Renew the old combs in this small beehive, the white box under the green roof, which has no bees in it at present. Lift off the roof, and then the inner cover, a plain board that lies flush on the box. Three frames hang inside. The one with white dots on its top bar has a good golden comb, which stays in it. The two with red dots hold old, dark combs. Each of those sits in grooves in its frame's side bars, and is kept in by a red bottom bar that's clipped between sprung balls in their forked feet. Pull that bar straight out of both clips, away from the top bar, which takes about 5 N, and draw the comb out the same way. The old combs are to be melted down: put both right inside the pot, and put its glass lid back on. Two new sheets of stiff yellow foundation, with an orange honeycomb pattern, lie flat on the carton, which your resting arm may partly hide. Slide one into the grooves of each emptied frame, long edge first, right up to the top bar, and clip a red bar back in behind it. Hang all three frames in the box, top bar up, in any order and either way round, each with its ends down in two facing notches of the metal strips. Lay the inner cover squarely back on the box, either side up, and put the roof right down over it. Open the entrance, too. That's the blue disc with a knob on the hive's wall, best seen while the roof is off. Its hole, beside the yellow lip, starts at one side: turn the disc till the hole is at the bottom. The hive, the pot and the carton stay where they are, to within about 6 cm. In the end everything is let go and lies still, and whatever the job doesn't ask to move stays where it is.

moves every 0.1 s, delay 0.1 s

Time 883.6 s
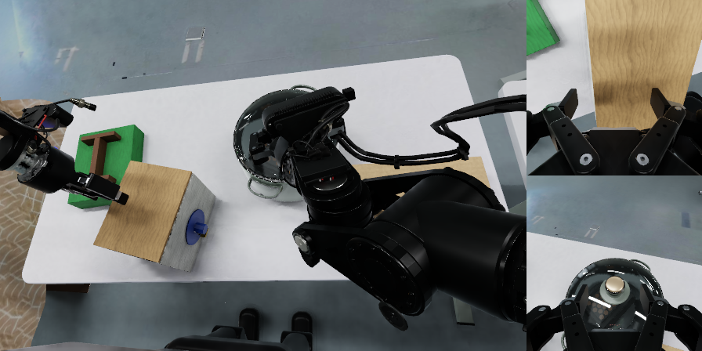C565 R490614327475557578404497471065e541535247 L397636300523597492594475477087e352545263

L498496502e503493499
L499499502
hold
hold
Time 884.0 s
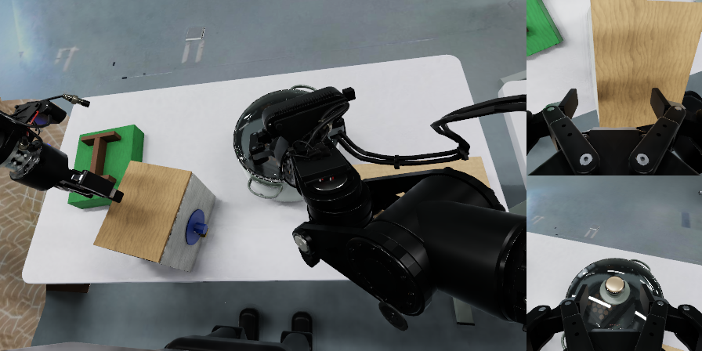C565 R490614327475557578404497471065e541535247 L397635300524597492594475477087e352544262

hold
L487503511503496501500
L475507522505493501500
L461513532507488503489
L454517537508485504489
L452522539507484506467
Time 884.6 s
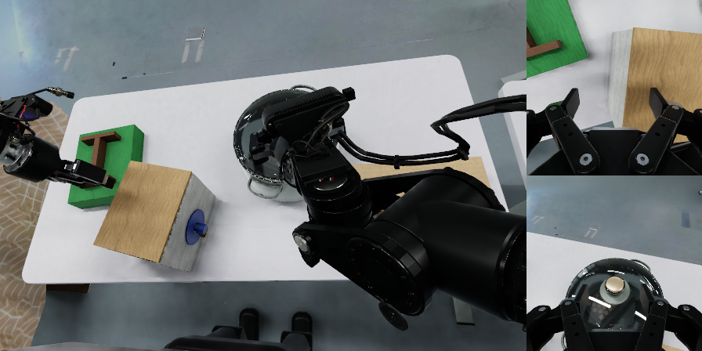C565 R490614327475557578404497471065e541535247 L384640313520598506597481489078e351547263

L454526539506483508473e512511516
L460530537506488509474e518514521
L464530536506492510488
L471527530505494508494
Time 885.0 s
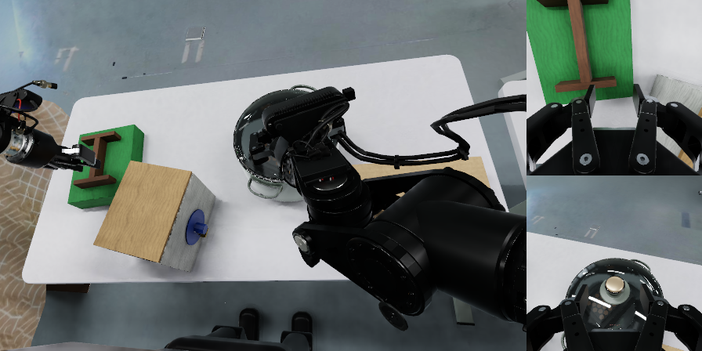C565 R490614327475557578404497471065e541535247 L367650330506598518600493506044e355553268

L477523525505495506500
L483517519504496504500
L488513513503496503500
L495507506
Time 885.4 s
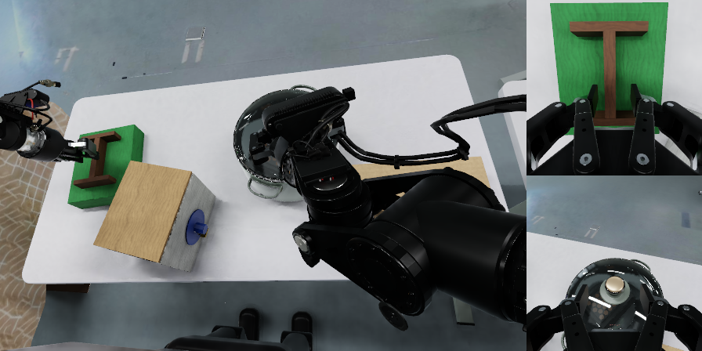C565 R490614327475557578404497471065e541535247 L360657338498597525599499512043e358560273

L499503501
hold
hold
hold
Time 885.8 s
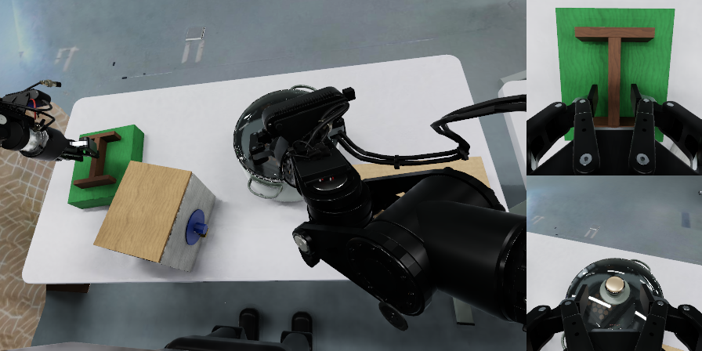C565 R490614327475557578404497471065e541535247 L359658339498597525599499513043e360562274

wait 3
L499508503
L498515506
L499518504
L500517502
L500516501
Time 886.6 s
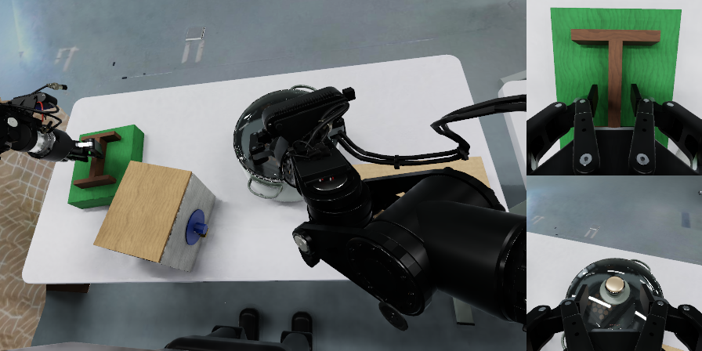C565 R490614327475557578404497471065e541535247 L359664341498597525599499513043e362567275

L499515501
L499509500
L500503499
L500500500500501500460
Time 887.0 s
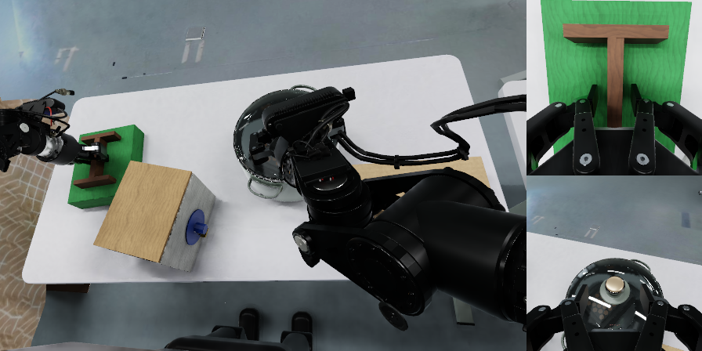C565 R490614327475557578404497471065e541535247 L359668341498597525599499513043e363570276

L500500500500501500460
L499499500500500500471
L499500500500500500484
L499500500500500500484
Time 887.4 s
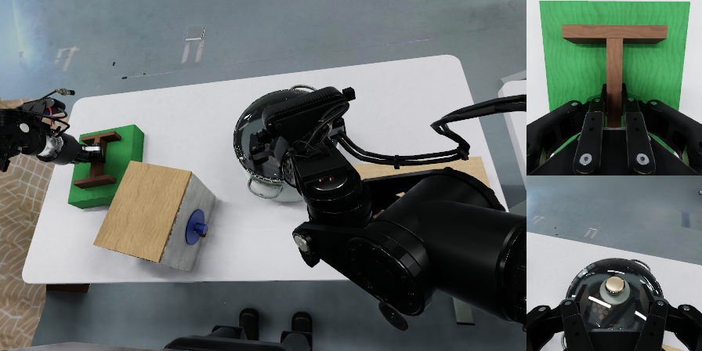C565 R490614327475557578404497471065e541535247 L359668341499597525599498512017e363569276

L499500500499500501484
L500484498499502500490
L501468496500504500490
L504447490501509499490
L507437484500514498490
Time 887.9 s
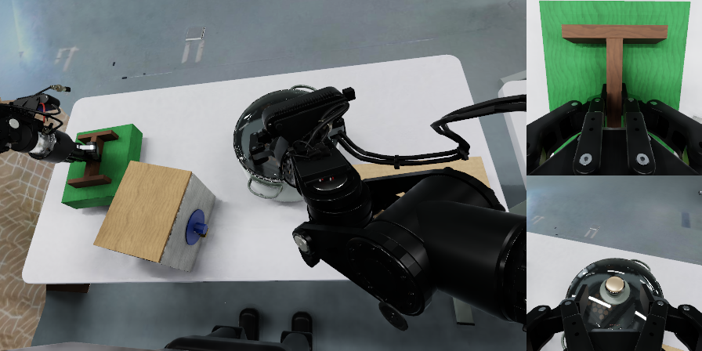C565 R490614327475557578404497471065e541535247 L360658338500597523600499505017e360562273

L509446485500512498490
L508459489501508499490
L508467488500507499490
L507467489500507498490e500474488
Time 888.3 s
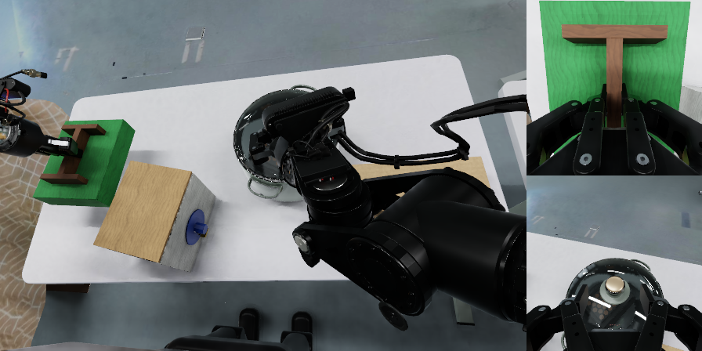C565 R490614327475557578404497471065e541535247 L363640331505598521599497491017e354547266

L511468489499506498490e503473489
L513469488499505500490
L516471487500504500490
L516472486500504499490
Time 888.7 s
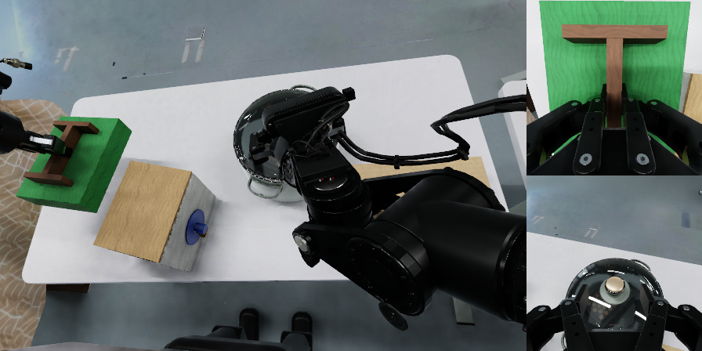C565 R490614327475557578404497471065e541535247 L368629325508598519599495484017e355538261

L530471478499504499490
L543470470e515464481
L555480466502503501490e523461482
L554489469505503503490
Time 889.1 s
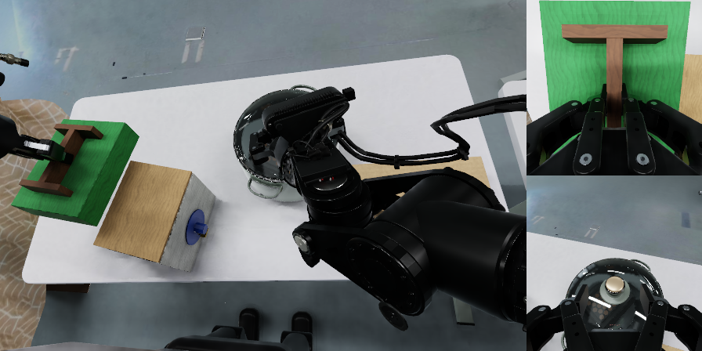C565 R490614327475557578404497471065e541535247 L383620314509598518598494481017e358528255

L555500468504503502490
L551506470504502503490
L543509474503502503490
L536509478502503502490
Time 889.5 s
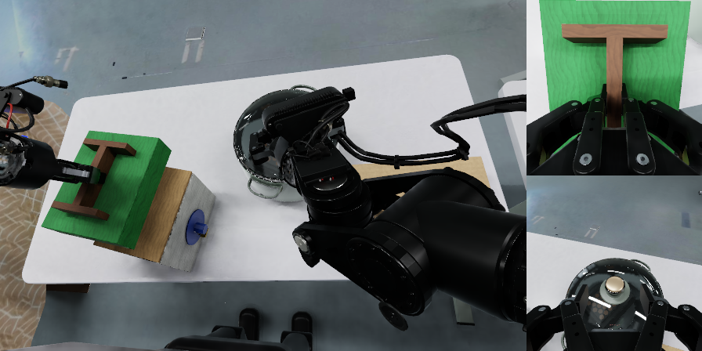C565 R490614327475557578404497471065e541535247 L404622302508597523598497480017e368520253

L525507484501502502490
L519505488e524492501
L509501495e516494499
L502499499
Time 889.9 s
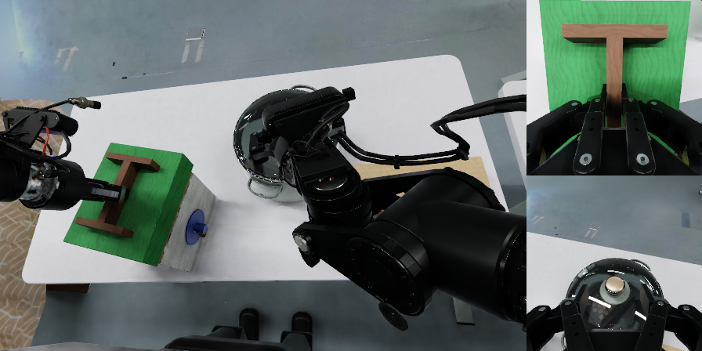C565 R490614327475557578404497471065e541535247 L412625297507597523598498478017e376517254

hold
hold
hold
hold
hold
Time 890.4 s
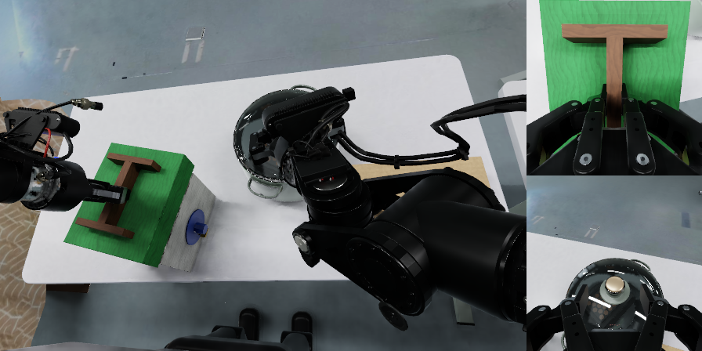C565 R490614327475557578404497471065e541535247 L412624297507597523598499478017e377517254

hold
L499504500
L498507500501500500490
L498509499
L499509498
L501510498
